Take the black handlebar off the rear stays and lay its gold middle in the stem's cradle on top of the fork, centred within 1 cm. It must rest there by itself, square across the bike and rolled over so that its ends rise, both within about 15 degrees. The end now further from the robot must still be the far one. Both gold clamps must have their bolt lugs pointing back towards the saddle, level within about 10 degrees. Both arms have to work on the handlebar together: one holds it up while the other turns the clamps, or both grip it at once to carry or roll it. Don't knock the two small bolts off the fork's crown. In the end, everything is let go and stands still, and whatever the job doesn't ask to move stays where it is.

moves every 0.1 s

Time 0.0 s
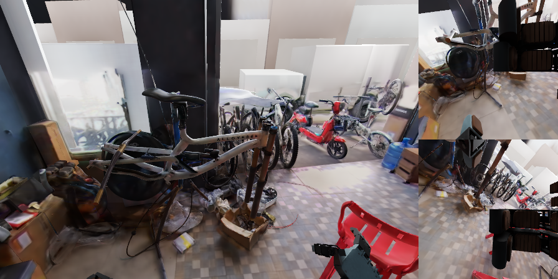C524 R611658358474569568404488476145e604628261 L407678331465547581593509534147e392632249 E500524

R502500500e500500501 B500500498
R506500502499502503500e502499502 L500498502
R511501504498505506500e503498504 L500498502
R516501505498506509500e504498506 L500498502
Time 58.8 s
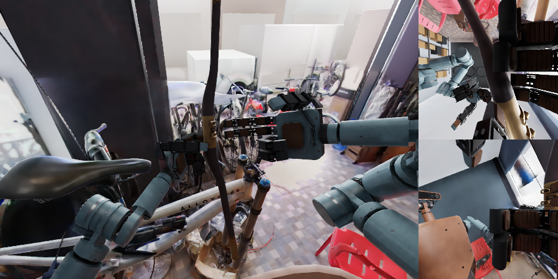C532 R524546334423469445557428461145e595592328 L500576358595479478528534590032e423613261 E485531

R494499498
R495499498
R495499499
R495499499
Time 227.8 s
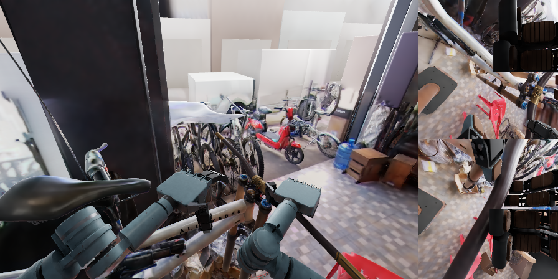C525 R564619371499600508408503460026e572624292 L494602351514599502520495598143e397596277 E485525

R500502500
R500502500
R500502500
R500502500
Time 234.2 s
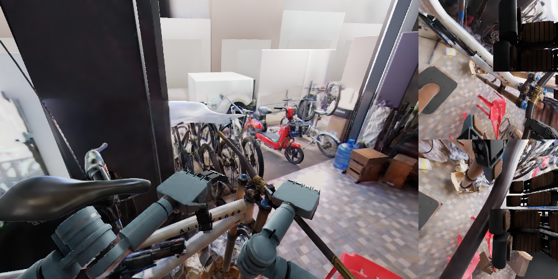C525 R563621371503599512408507461030e572624292 L494602351514599502520495598143e397596277 E485525

R500500500500500500490
R500500500500500500488
hold
hold
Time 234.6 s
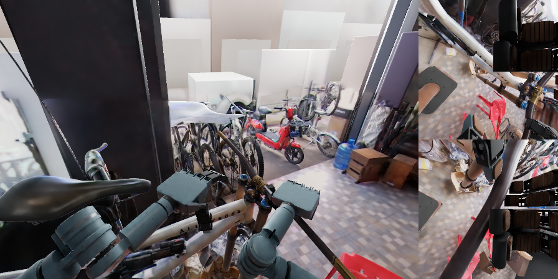C525 R564621371503599511408507461026e572624292 L494602351514599502520495598143e397596277 E485525

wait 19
R500500500500500500509
R500500500500500500509
hold
hold
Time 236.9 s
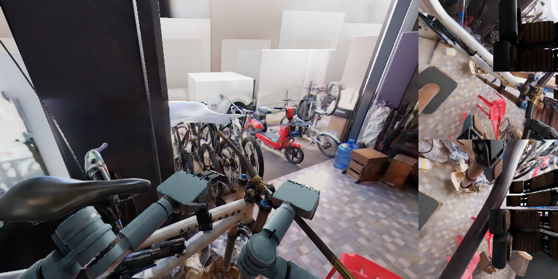C525 R564621371503599511408507461029e572624292 L494602351514599502520495598143e397596277 E485525

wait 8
R500499500500500500512
R500500500500500500512
R500500500500500500505
hold
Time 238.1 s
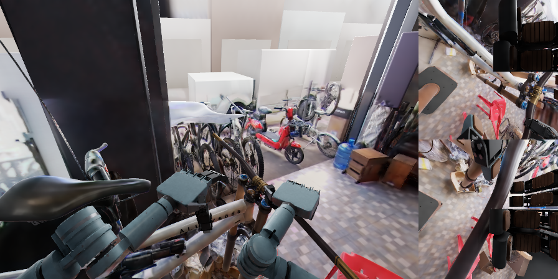C525 R564621371503599511408507461037e572624291 L494602351514599502520495598143e397596277 E485525

hold
hold
hold
hold
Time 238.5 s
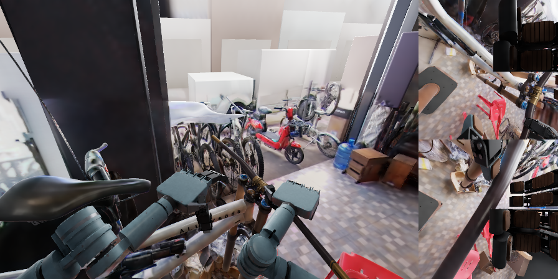C525 R564621371503599511408507461038e572624291 L494602351514599502520495598143e397596277 E485525

hold
hold
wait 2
R500499500500500500461
R500500500500500500460
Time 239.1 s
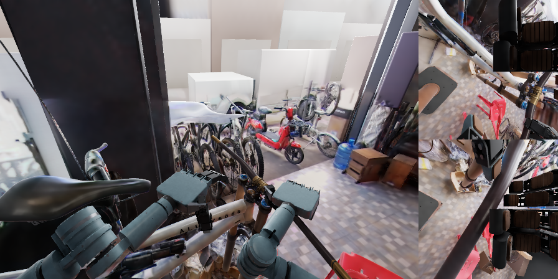C525 R563621371503599511408507461026e572624291 L494602351514599502520495598143e397596277 E485525

R500500500500500500482
R500499500500500500481
R500500500500500500481
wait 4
R500499500499499504490
R501499501497499507490
R502500501495499512490
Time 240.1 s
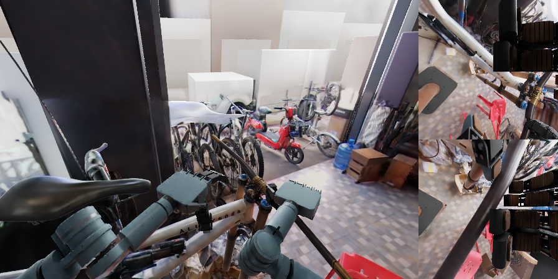C525 R564621371496600508408499460027e572624292 L494602351514599502520495598143e397596277 E485525

R501500501494499516490
R501500501494499516490
R501500501493498516490
R501500501496499510490
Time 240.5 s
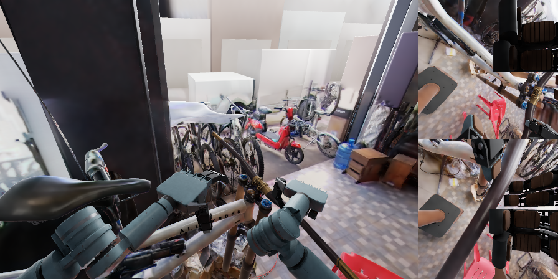C525 R565622371474596497412475459027e571624293 L494602351514599502520495598143e397596277 E485525

hold
hold
hold
hold
R500500500497500506490
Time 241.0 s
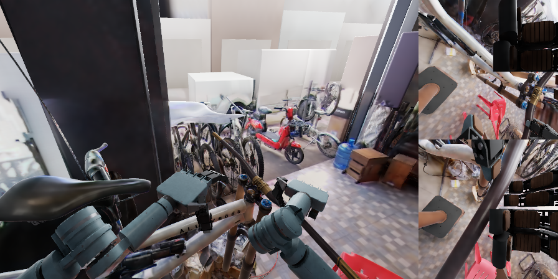C525 R565622371471595496413472460027e571623294 L494602351514599502520495598143e397596277 E485525

R500501501495499513490
R500500502497499510490
R500500502496500509490
R500501502495499512490
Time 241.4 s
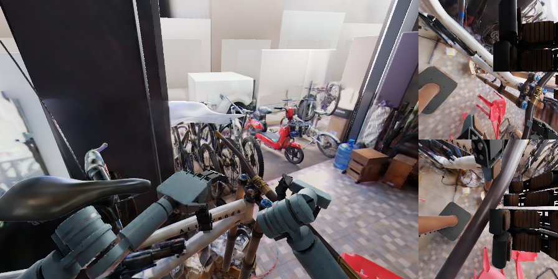C525 R565622372457590490418457461026e569622296 L494602351514599502520495598143e397596277 E485525

R500499502497499510490
R501500501496499510490e504496510
R500501501495499512490e505496512
R501500501497500509490
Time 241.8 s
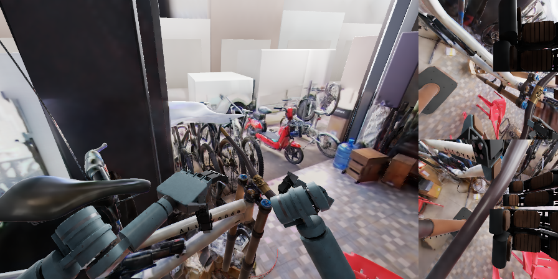C525 R564623372441579482429439463026e570621300 L494602351514599502520495598143e397596277 E485525

R501500501498500506490
R500500500499499503490
hold
hold
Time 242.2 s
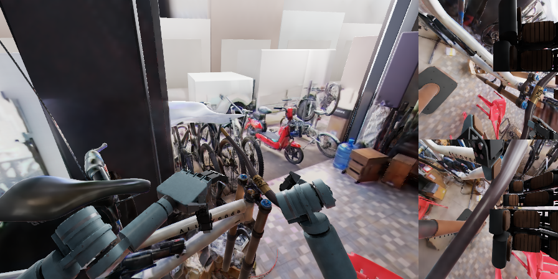C525 R564623372439576481432436464026e570620301 L494602351514599502520495598143e397596277 E485525

hold
R501498501498500499490
R501497501
R500496501498500499490
R500497500497500499490
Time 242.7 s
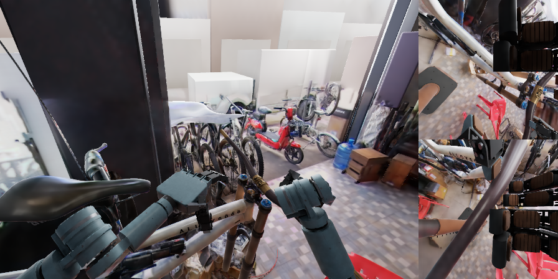C525 R565622372439576478431436466026e569619303 L494602351514599502520495598143e397596277 E485525

R500498501
hold
hold
hold
R499500499
hold
R499500499
R498500499
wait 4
R499500499
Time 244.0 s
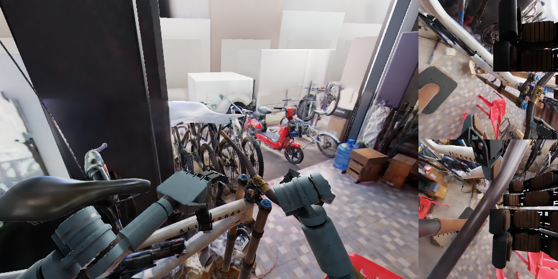C525 R565622372440577478431436466026e569618304 L494602351514599502520495598143e397596277 E485525

hold
R499501499
R498501498
hold
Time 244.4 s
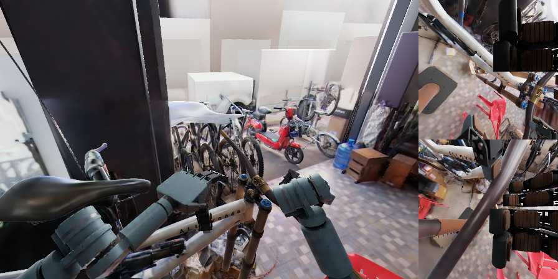C525 R564622372439577478431436467026e569618304 L494602351514599502520495598143e397596277 E485525

hold
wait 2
R500500500499500500514
hold
hold
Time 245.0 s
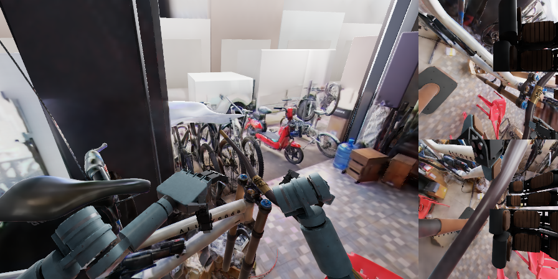C525 R564622372440577478431436467032e569618304 L494602351514599502520495598143e397596277 E485525

R500500500500500500490
R500500500500500500488
hold
hold
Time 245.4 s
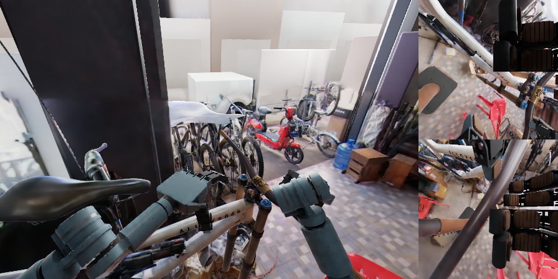C525 R564622372440577478431436467026e569618304 L494602351514599502520495598143e397596277 E485525

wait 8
R500499500500500500506
R500499500500500500506
hold
hold
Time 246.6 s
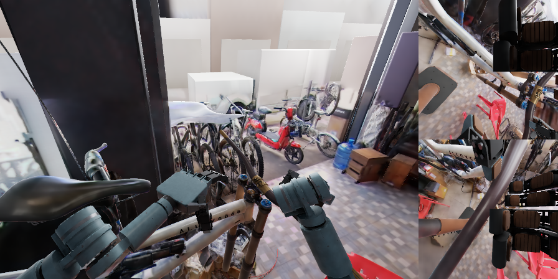C525 R564622372440577478431436467028e569618304 L494602351514599502520495598143e397596277 E485525

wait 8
R500500500500500500507
R500500500500500500507
hold
hold
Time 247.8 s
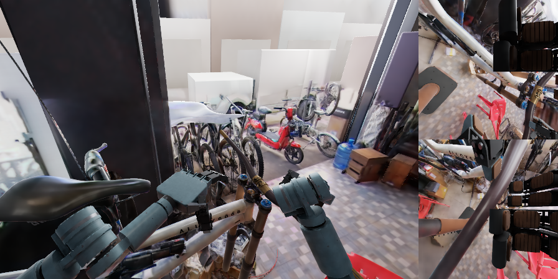C525 R564622372440577477431436467032e569618304 L494602351514599502520495598143e397596277 E485525

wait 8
R500500500500500500509
R500500500500500500510
R500500500500500500505
hold
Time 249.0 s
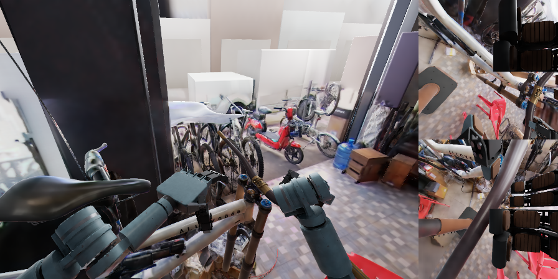C525 R564622372440577477431436467039e569618304 L494602351514599502520495598143e397596277 E485525

hold
hold
hold
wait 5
R500499500500500500517
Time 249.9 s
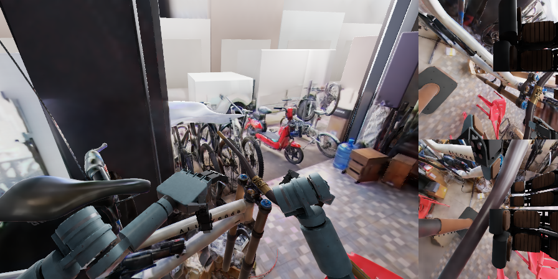C525 R564622372440577477431436467044e569618304 L494602351514599502520495598143e397596277 E485525

R500499500500500500517
R500500500500500500507
hold
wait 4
R500500500502500496500
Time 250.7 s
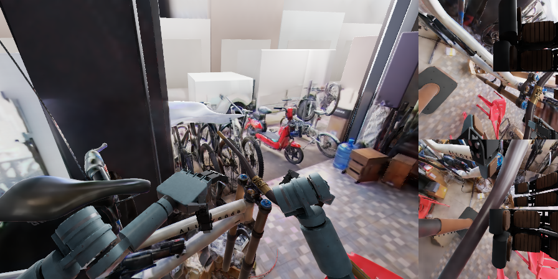C525 R564622372441577478430437467055e569618304 L494602351514599502520495598143e397596277 E485525

R501500501503500491500
R501500500504500488500
R501500500506500486500
R501500500506500485500
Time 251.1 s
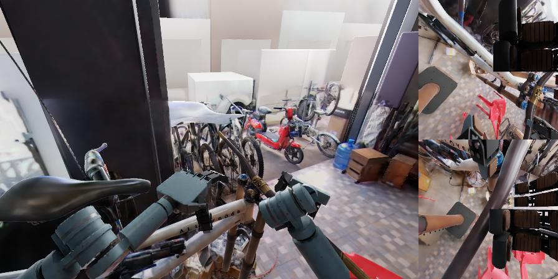C525 R564622372456588485420453462055e569620300 L494602351514599502520495598143e397596277 E485525

R501500500505500485500
R501500500505500485500
R501500500506500485500
R501500500505501487500
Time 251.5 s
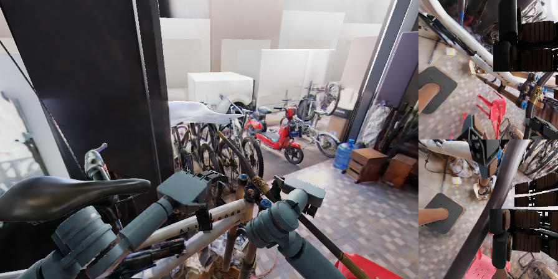C525 R564622372477597493412476460056e571622298 L494602351514599502520495598143e397596277 E485525

R501500500503501490500e506500501
R500500500502500495500e506500502
hold
hold
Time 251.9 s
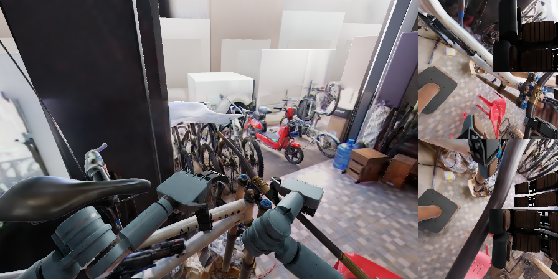C525 R564621372483599496410483460056e573622298 L494602351514599502520495598143e397596277 E485525

hold
hold
R500499500500500500460
R500499500500500500460
R500500500500500500479
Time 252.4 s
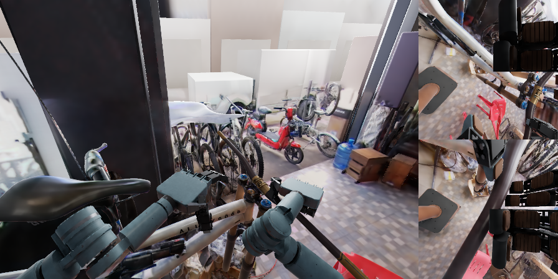C525 R565621372483599496410483460027e573622298 L494602351514599502520495598143e397596277 E485525

R500500500500500500481
R500500500500500500481
R500500500500500500481
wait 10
R501500500498500503490
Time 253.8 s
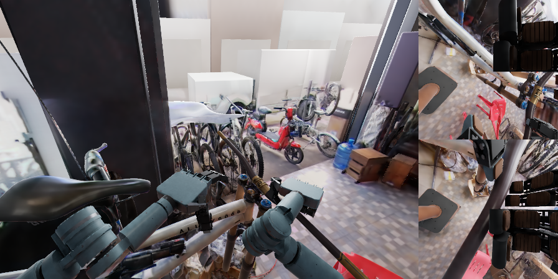C525 R565622372483598495410482460027e573622298 L494602351514599502520495598143e397596277 E485525

R501500500497499505490
R501500500497499506490
R501501501497500507490
R500500501498500507490
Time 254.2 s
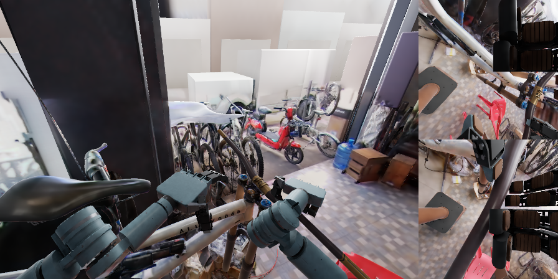C525 R566622372474596491412472460027e573622299 L494602351514599502520495598143e397596277 E485525

R500500500498499506490
R500500500499499503490
hold
hold
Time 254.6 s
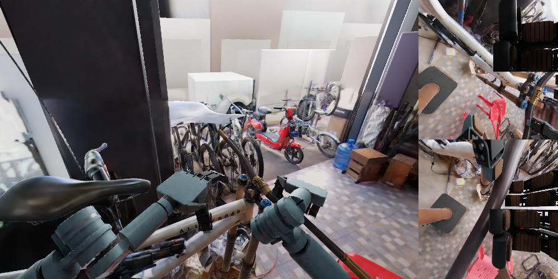C525 R566623372471595489414469460027e573621299 L494602351514599502520495598143e397596277 E485525

hold
R501500501499500503490
R501500501498501505490
R500499501499501503490
hold
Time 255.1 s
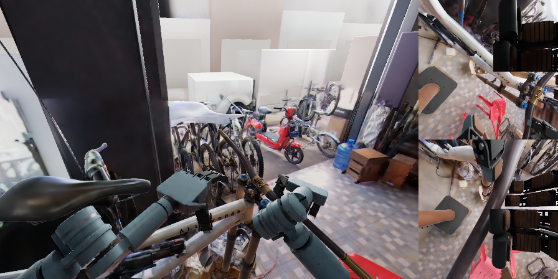C525 R566623373466593487415464461027e572621300 L494602351514599502520495598143e397596277 E485525

R499499500503500494490
R498498499505501487490
R498498499506501485490
R498499499506501486490
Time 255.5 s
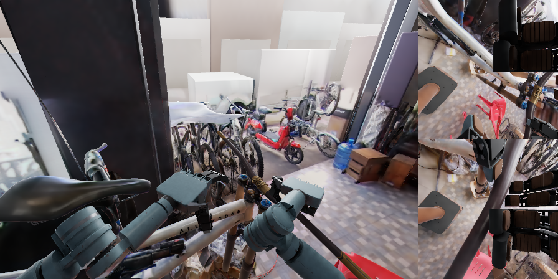C525 R565621373482598496410482460026e572622298 L494602351514599502520495598143e397596277 E485525

R499500499505501486490
R498499499505501487490
R499499499505501489490
R499499499504501491490
